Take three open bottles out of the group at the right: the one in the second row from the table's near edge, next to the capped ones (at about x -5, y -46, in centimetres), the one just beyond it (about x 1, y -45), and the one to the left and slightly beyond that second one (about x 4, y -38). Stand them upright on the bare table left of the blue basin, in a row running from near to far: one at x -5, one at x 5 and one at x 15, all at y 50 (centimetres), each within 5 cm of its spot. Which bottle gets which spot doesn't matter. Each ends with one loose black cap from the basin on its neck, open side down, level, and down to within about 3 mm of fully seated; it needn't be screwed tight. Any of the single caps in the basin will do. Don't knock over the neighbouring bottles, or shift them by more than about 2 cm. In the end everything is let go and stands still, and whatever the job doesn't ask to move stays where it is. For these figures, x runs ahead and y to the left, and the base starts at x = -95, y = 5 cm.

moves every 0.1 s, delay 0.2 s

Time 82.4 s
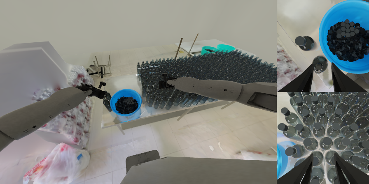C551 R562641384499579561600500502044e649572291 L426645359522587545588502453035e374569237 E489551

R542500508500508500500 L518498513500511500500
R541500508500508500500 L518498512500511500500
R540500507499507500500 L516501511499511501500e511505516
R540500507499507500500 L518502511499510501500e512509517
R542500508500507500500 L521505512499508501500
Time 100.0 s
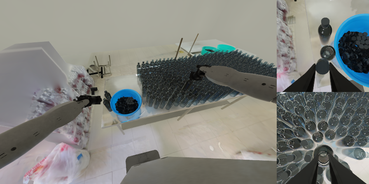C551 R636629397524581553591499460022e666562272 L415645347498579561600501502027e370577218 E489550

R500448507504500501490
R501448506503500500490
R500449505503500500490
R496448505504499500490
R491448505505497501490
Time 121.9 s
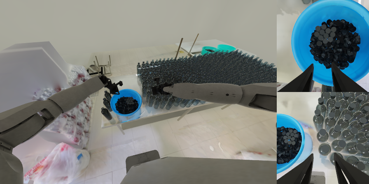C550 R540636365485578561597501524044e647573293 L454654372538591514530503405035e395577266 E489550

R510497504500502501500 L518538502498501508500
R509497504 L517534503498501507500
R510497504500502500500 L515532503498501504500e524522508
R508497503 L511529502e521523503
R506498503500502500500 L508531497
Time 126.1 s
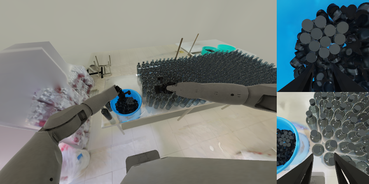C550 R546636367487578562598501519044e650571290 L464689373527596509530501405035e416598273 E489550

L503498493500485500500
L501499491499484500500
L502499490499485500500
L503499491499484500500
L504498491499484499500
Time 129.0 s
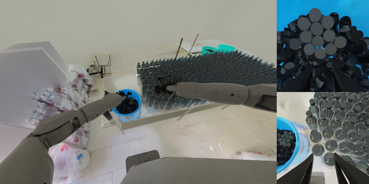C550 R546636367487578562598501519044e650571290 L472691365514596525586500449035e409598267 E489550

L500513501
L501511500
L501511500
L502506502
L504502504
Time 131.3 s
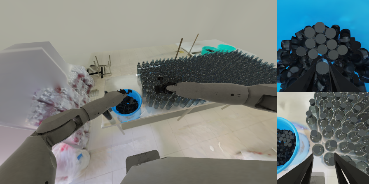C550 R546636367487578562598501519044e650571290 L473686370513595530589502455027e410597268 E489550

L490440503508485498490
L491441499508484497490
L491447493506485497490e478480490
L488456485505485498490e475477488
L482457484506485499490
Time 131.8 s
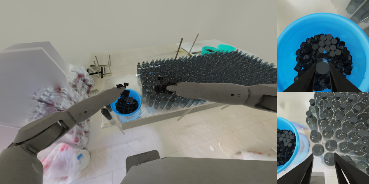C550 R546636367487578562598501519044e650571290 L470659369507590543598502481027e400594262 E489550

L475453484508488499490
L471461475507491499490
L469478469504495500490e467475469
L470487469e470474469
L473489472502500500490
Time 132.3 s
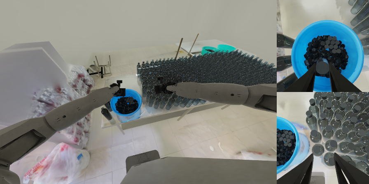C550 R546636367487578562598501519044e650571290 L462641359499585553600501501027e388586252 E489550

L472484478504499500490
L472490474503499500490
L473496472
L473498470501500500490e481481465
L473498469502500500490e482480464
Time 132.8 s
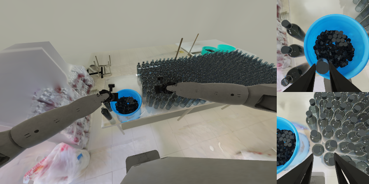C550 R546636367487578562598501519044e650571290 L450638346499583556600500502027e377578237 E489550

L473496470
L471491475503499501490
L473494473
L474496471502499500490
L474500469
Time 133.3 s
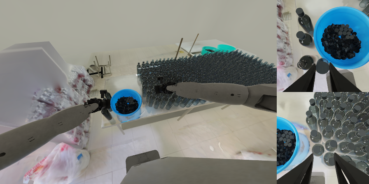C550 R546636367487578562598501519044e650571290 L438638332499581558600500501027e369571220 E489550

L475501471502499501490
L480499479
L485505489
L489509497
L492512500500500499491
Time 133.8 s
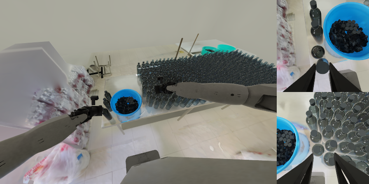C550 R546636367487578562598501519044e650571290 L427639320498580560600501502025e365566204 E489550

L493507500
L496504503
L500500500
L500500500
hold
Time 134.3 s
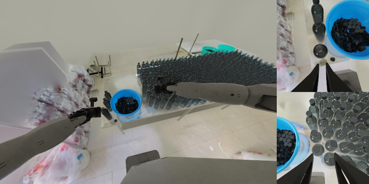C550 R546636367487578562598501519044e650571290 L425643320498580560600500502014e365566203 E489550

hold
L501498500
L501498500
hold
hold
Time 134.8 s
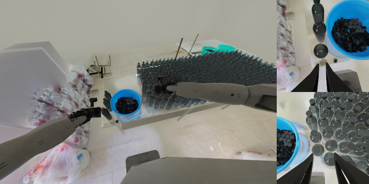C550 R546636367487578562598501519044e650571290 L424643320498580560600500503014e365566203 E489550

hold
hold
L505508494503502500526
L509518488506504500526
L513529478506506499515
L513532475506506499500
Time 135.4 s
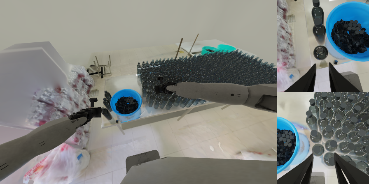C550 R546636367487578562598501519044e650571290 L426644320499577564600501501031e365566202 E489550

L509528478506505500500
L509529480507505500500
L510530483508505499500e504514490
L509533484507505499500e505517491
L512538487507506499500e507522495
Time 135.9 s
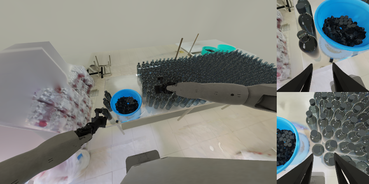C550 R546636367487578562598501519044e650571290 L433658310507568573599501490039e366570198 E489550

L516546486507508499500e508526499
L517550486506508499500e509528502
L515549491504507499500
L513543499503506498500
L510533507504506498500
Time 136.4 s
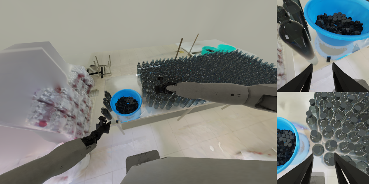C550 R546636367487578562598501519044e650571290 L438675306516558580598502480039e369579198 E489550

L508528511505506499500
L507526508503505500500e511523505
L506523505502503500500e511520502
L505522500501502499500
L504516497
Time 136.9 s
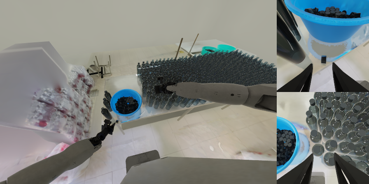C550 R546636367487578562598501519044e650571290 L442689310525552582595502470039e374590202 E489550

L501509502
L499507504
L500508504
L500507504
L501506503
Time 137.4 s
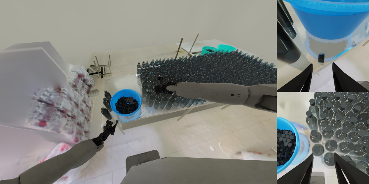C550 R546636367487578562598501519044e650571290 L444696310526552582595501469039e376596203 E489550

L501506502
L500506502
L500505501
L499502500
hold
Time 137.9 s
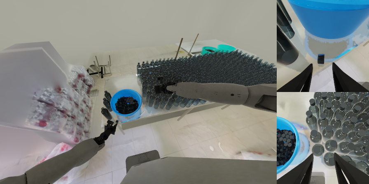C550 R546636367487578562598501519044e650571290 L444699312526551582595501469039e378598205 E489550

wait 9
L500504504500503500494
L500509508500505500494
L499510512500504501500
L503505513
L504500511
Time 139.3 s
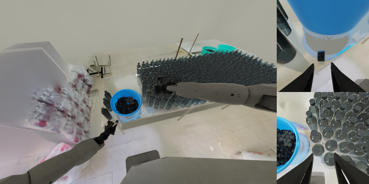C550 R546636367487578562598501519044e650571290 L443703312530553580594501465033e379599206 E489550

L505500508
L503501508
L502501508
L504500508
L504501509
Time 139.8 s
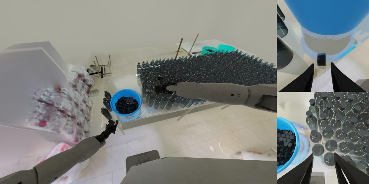C550 R546636367487578562598501519044e650571290 L444706315530552580593501464033e380602209 E489550

L504501509
L503499506500500500489
L502497504500500500489
L500497503500500500495
L500496503
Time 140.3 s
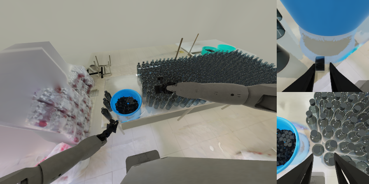C550 R546636367487578562598501519044e650571290 L446707317531552580593501463025e382604210 E489550

L500496503
L500497503
L500497502501500500494
L501498501500500500494
hold
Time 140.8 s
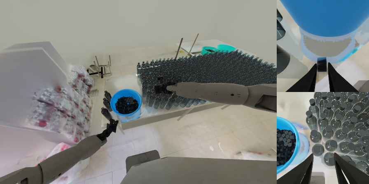C550 R546636367487578562598501519044e650571290 L446707317531552580593501463021e382604210 E489550

L501498500
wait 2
L499499500500500500495
L500499500500500500495
L500498500500500500495
L500498500500500500506
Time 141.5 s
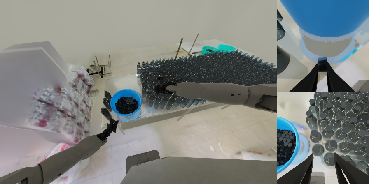C550 R546636367487578562598501519044e650571290 L446707318531552580593501463016e382604211 E489550

hold
L500499500500500500504
hold
hold
hold
hold
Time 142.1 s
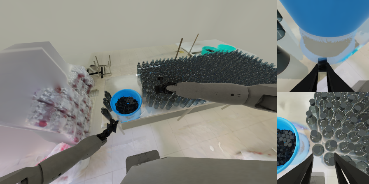C550 R546636367487578562598501519044e650571290 L446707318531552580593501463016e382603210 E489550

hold
hold
hold
hold
hold
hold
hold
hold
hold
hold
L499498500
L500498500
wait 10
L499491499
L499484499
L500478499
L495478500
L495471499498502501500
L497464497496504502500
L497451499496506503500
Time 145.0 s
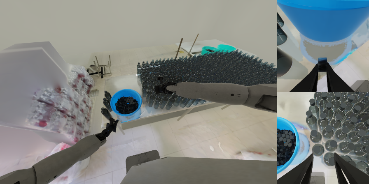C550 R546636367487578562598501519044e650571290 L447700317532553579593501462016e379599209 E489550

L495444500496506503500
L496440500495506503500e484467485
L496441501495506504500e487470485
L500454507496506506500
L506470508495507508500
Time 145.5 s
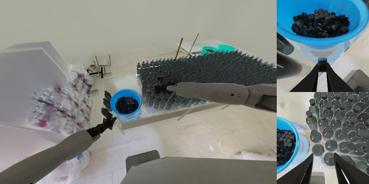C550 R546636367487578562598501519044e650571290 L447676317536561570588502453016e372586205 E489550

L506479514498507512500
L509482518502507514500
L510486519503507514500
L510492517502507514500
L510494519502508515500
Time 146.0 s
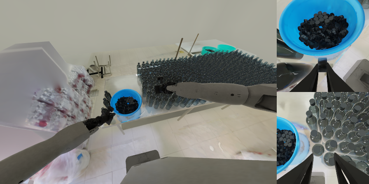C550 R546636367487578562598501519044e650571290 L447665321530571563581516444016e371582208 E489550

L511495521502507515500
L512495524502507515500
L511496525502507515500
L510497525502507515500
L511497524502507515500
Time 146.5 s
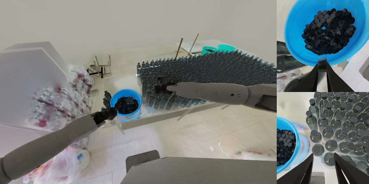C550 R546636367487578562598501519044e650571290 L451664330518576562566538435016e374586219 E489550

L511497524502507515500
L511496524502507515500
L509495524502507515500
L508495522502507515500
L508496521502507515500
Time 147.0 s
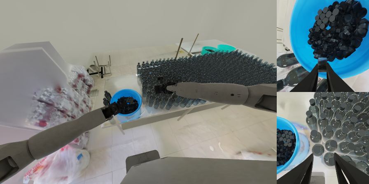C550 R546636367487578562598501519044e650571290 L455665340504578563546555430016e379588233 E489550

L507497520502507515500
L507497520502507515500
L506497520502507516500e513478538
L508502528503505510500e517491533
L508505537505503506500e521507525
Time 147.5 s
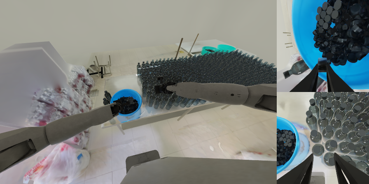C550 R546636367487578562598501519044e650571290 L457667347491576565521565427016e385586247 E489550

L507505537506501503500
L507522521503500501500
L504531518502500501500e519530503
L504530521503500501500e520533500
L503532514502500500500
